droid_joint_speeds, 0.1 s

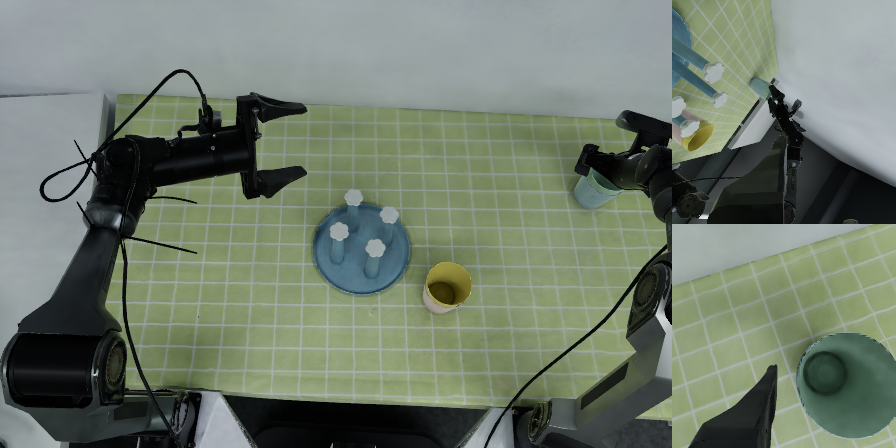R joints -19 110 -77 3 33 -3, 446 -449 107, 45 -14 -88, -32 -95 -1, 99. L joints 1 87 -66 -81 63 -20, 364 105 306, 40 -87 -28, 56 0 83, 90. Camera -24 34 945, 38 1 -92, 4 -100 0

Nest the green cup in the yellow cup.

[0.00, 0.00, 0.00, 0.00, 0.00, 0.00, 0.38, 0.00, 0.00, 0.00, 0.00, 0.00, 0.00, 0.10]
